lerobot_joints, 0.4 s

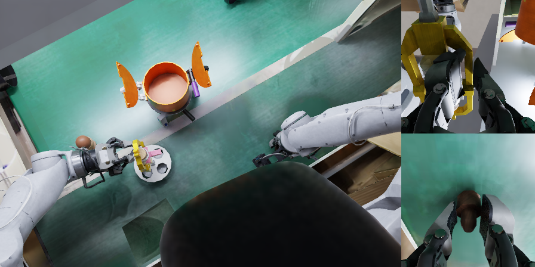R joints 15 -32 -59 -118 -52 -20 41, 237 -284 19, -1 -1 -100, 97 23 -1, 28. L joints 10 -50 38 -62 -120 35 -75, 379 132 172, -11 -99 -10, 99 -11 2, 8. Camera 192 19 1037, 18 -7 -98, -37 -93 0
{"right_j1.pos": 15.3, "right_j2.pos": -32.4, "right_j3.pos": -59.1, "right_j4.pos": -118.5, "right_j5.pos": -52.1, "right_j6.pos": -19.8, "right_j7.pos": 41.2, "right_grip.pos": 23, "left_j1.pos": 9.8, "left_j2.pos": -49.6, "left_j3.pos": 38.0, "left_j4.pos": -61.7, "left_j5.pos": -120.2, "left_j6.pos": 35.3, "left_j7.pos": -75.3, "left_grip.pos": 7}

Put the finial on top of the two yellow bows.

{"right_j1.pos": 14.5, "right_j2.pos": -31.7, "right_j3.pos": -58.0, "right_j4.pos": -118.6, "right_j5.pos": -52.2, "right_j6.pos": -19.8, "right_j7.pos": 41.9, "right_grip.pos": 13, "left_j1.pos": 9.8, "left_j2.pos": -49.6, "left_j3.pos": 38.0, "left_j4.pos": -61.7, "left_j5.pos": -120.2, "left_j6.pos": 35.3, "left_j7.pos": -75.3, "left_grip.pos": 0}
